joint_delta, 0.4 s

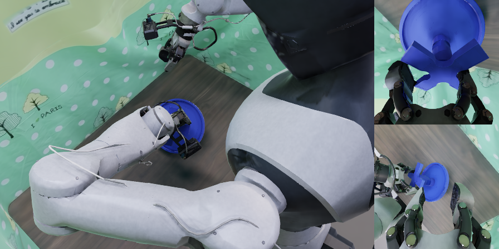R joints 9 -40 6 -102 11 5 65, 461 -98 335, 22 50 -84, 74 -65 -19, 49. L joints -12 -59 32 -110 133 -22 7, 367 -19 172, 20 -57 -80, 37 80 -47, 82. Camera -23 390 1015, 35 -43 -83, -77 -63 0

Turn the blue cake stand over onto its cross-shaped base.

R471458527513478521506501 L588641476451472609346460
